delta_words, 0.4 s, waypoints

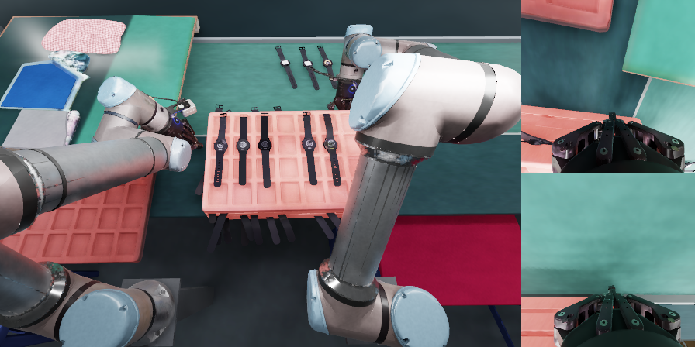R 305 758 532, 1 85 -53, 100 0 2, 0. L -205 709 416, 42 90 7, -17 0 99, 0. Camera 759, 0 91 40, 100 -1 0

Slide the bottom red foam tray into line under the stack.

R right 1 down 1 away 3 tipaway 0 L right 0
